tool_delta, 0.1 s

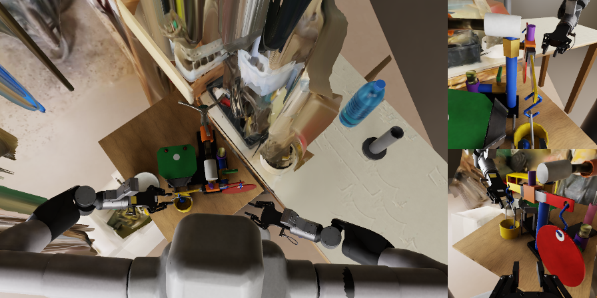R 102 1152 154, -90 26 35, 37 0 93, 24. L -166 1178 192, 88 46 9, 15 -8 -99, 22. Camera 1223, 1 95 30, 100 -1 0

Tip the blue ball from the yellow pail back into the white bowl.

R500500500500500500501 L500502514499500500497
